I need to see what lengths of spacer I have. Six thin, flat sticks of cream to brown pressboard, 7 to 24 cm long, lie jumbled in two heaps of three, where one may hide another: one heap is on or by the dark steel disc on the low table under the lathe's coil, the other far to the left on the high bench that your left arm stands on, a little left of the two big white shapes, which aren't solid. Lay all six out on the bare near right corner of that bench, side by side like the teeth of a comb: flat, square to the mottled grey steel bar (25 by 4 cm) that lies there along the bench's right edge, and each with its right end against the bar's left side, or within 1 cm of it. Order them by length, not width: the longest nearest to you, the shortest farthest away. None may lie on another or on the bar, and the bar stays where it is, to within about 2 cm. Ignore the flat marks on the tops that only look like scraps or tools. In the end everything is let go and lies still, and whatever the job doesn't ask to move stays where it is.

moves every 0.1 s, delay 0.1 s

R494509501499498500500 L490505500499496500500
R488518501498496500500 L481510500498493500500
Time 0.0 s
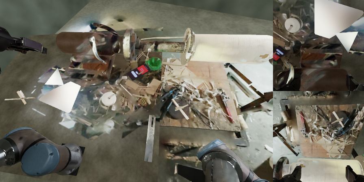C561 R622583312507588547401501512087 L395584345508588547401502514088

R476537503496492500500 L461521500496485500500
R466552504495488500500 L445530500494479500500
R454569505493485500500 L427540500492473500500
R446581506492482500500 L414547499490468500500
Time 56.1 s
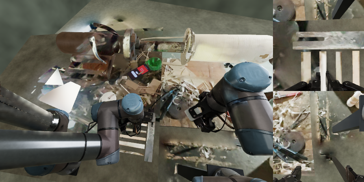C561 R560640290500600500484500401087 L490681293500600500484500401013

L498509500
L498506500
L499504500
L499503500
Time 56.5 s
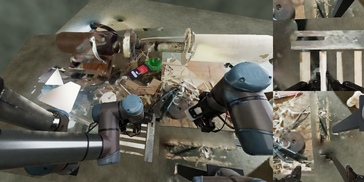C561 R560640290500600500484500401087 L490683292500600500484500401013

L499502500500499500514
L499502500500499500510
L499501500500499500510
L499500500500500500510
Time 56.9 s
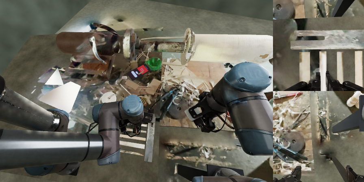C561 R560640290500600500484500401087 L490684292500600500484500401019

hold
hold
L500490500
L500482500
L498469499500500500510
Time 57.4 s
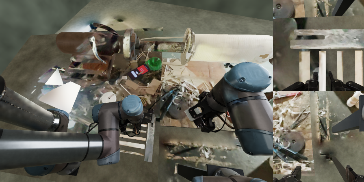C561 R560640290500600500484500401087 L489683292500600500484500401022

L498457499500500500510
L491442496500500500526
L485429493500500499526
L469424486500500499535
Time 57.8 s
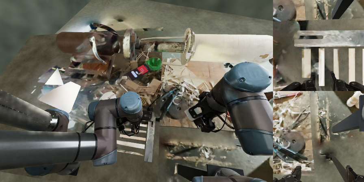C561 R560640290500600500484500401087 L488672292499600500484500401033

L454423480500500499534
L444429476500500500535
L438437474500500500531
L442449476500500500527
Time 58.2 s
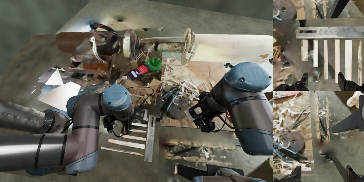C561 R560640290500600500484500401087 L477654287500600500484500401066

L448459479500500500521
L463472486500500500510
L476483491500500500508
L487491495
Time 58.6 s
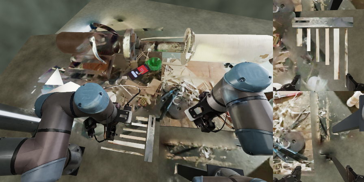C561 R560640290500600500484500401087 L466645283500600500485500401088

L494496497
L497498499
hold
hold
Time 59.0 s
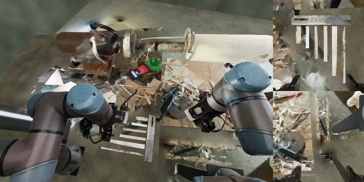C561 R560640290500600500484500401087 L464644282500600500485500401088

hold
hold
hold
hold
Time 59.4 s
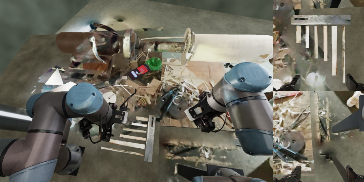C561 R560640290500600500484500401087 L464644282500600500485500401088

hold
hold
hold
hold
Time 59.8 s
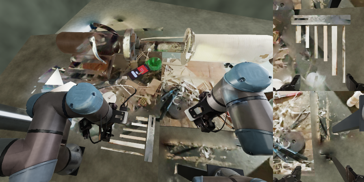C561 R560640290500600500484500401087 L464644282500600500485500401088

hold
hold
hold
hold
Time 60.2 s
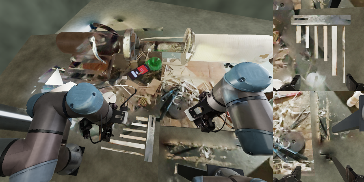C561 R560640290500600500484500401087 L464644282500600500484500401088

done
